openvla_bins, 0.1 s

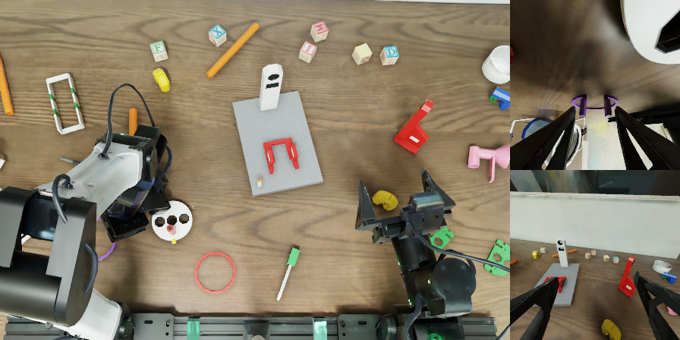R 228 20 700, -16 -92 36, 99 -17 1, 101. L -278 107 821, -47 50 72, 50 83 -25, 54. Camera 856, 4 -31 -95

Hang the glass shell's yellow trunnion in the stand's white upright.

128 128 128 128 128 128 255 132 124 123 130 130 127 239
